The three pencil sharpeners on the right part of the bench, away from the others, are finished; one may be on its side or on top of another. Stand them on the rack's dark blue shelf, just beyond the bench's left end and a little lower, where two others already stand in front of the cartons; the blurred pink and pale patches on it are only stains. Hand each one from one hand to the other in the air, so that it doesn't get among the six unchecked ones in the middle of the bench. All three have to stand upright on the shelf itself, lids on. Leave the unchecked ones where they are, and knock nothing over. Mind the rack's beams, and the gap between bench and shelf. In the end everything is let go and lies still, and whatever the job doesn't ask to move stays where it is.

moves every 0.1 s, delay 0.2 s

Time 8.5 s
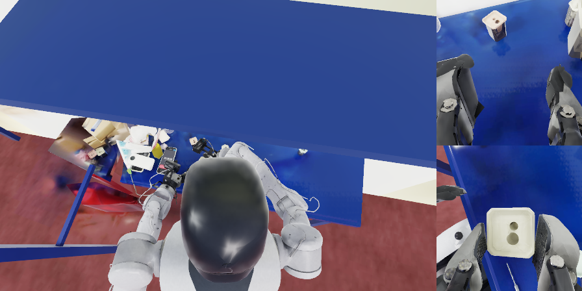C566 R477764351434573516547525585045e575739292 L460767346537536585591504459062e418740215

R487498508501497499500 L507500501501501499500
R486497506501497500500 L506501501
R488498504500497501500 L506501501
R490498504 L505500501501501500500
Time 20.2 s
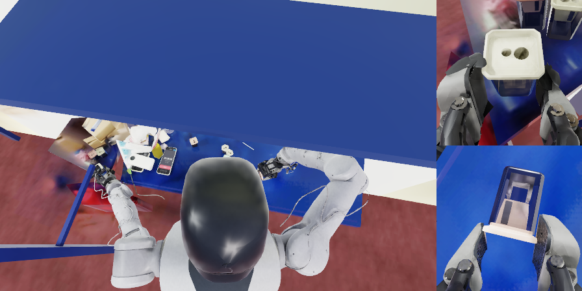C566 R556783336441575470462507592045e609676304 L328802355432533566570503571043e415744258

R488476504501507497500 L484506508499499498500
R485478504501506498500e493473499 L493506504
R484480503500507498500e488472502 L497503501
R483484504500507496500 L499501500499500500514
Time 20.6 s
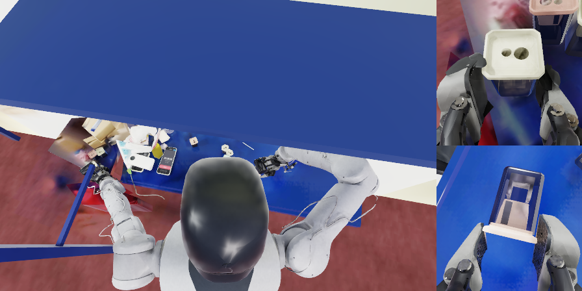C566 R550774338441577476471508596045e608667302 L323804357433536565570503572043e410740265

R481486505501507496500 L499500499499500500513
R479488505501506496500 L499500499500500501509
R478489505500506496500 L499501498
R478492505501507497500 L503501495
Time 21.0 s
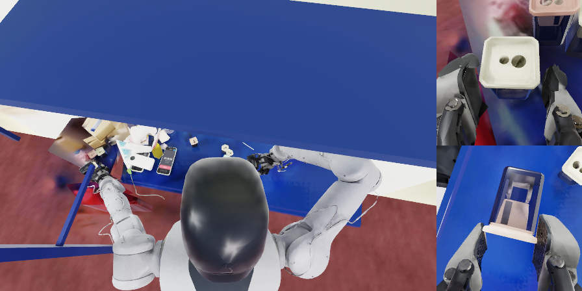C566 R541768339443580482481509598045e604659303 L323804357432536565570503571055e410740265

R477493506501506497500 L507498493
R477494505500506497500e480486507 L517498486502500502500
R476494506501506497500 L523496481503500503500
R477495505501506496500 L529496479503500503500
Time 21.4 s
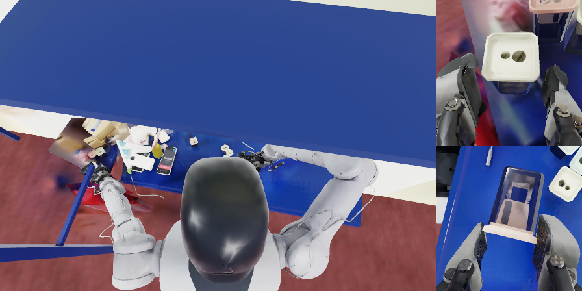C566 R531766341445583488491509599045e597654306 L327802354432533565570503571055e415743258

R477495506500506496500 L530494480503500503500
R477495506500506497500 L532493481503500503500
R477495507501507497500e486495505 L532492483503500503500
R476495506501507497500e486496504 L533491485503500503500
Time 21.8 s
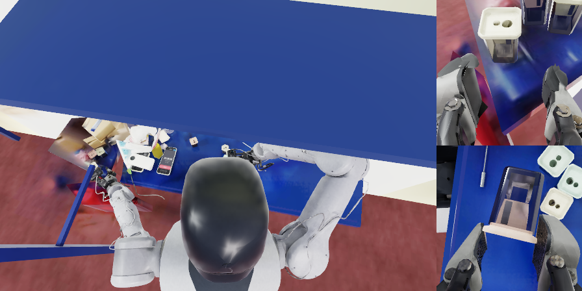C566 R522764342447585492499509600045e590651308 L338800348431528566570503572055e422747248

R476495505500506497500 L533490486502500502500
R477497505500506497500 L533488491501500501500
R477497507501506497500 L533486495501501501500
R477497506501506496500 L533485498
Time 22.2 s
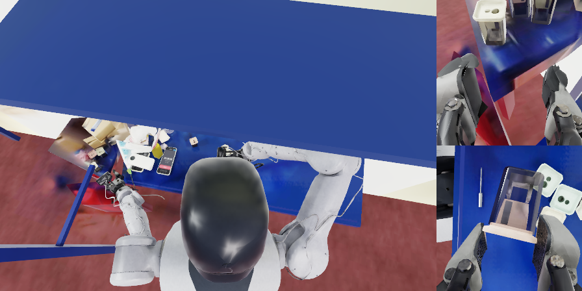C566 R512762344450587497508508599045e583649309 L351795344429524567569504572055e432749238

R477496506501507496500 L533485498501501502500
R477496507501507497500e486502505 L534484500501502502500
R477495507500506497500e487503505 L533485501500503502500
R476496506500506497500 L533484500499505504507
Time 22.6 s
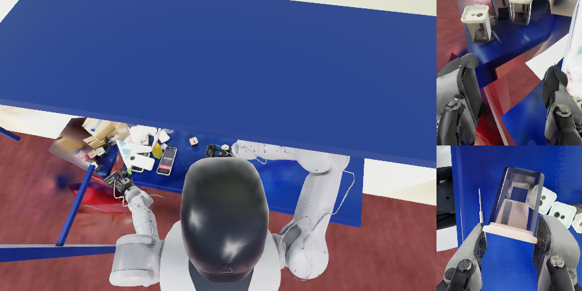C566 R501759346455589502518507598045e574648311 L366787344431521569571505570055e439749231

R476496507501507497500 L534485499500507505507
R477497507501507497500 L534486498500509507500
R477497507500506497500 L534486497499510508500
R477497506500506497500 L535486497499512509500
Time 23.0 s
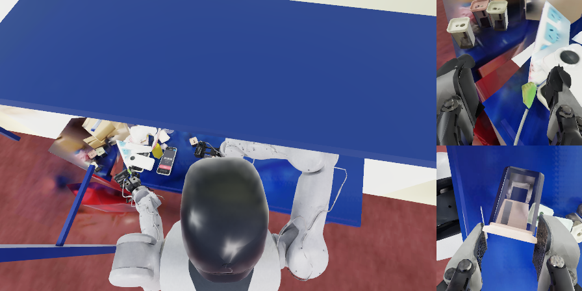C566 R491757348458591506527506596045e567649313 L379781344437516576577512562061e441747224

R476496507501507497500e482506504 L534486497499513510500e490492477
R476496507501507496500e482508504 L534487496499513511500e488491478
R475496506500507497500 L534486496499513511500
R476497506500506497500 L534487496499513510500
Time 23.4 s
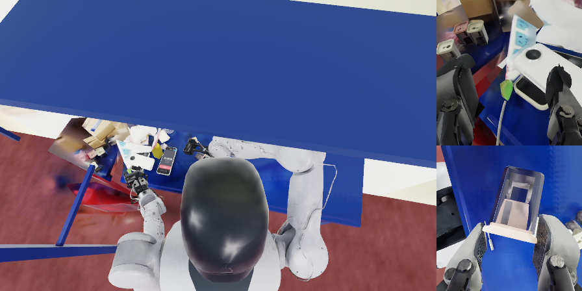C566 R482756350463592510535504594045e560650314 L391775344448509585584524549061e440744217

R479497506501506497500 L535486496499513511500
R485498505501505498500 L535487496499513511500
R490499503500504498500 L535487496499514510500
R497501503 L535487496499514510500
